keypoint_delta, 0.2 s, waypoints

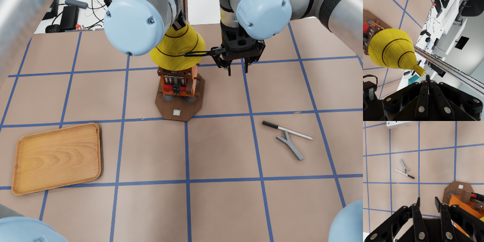R 135 563 423, 16 98 -10, -99 16 -4, 45. L -40 379 507, 13 50 86, -43 -75 50, 0. Camera 798, -5 91 42, 100 5 0

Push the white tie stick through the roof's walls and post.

R509523495502498504514499488 L501501501500501500500501500
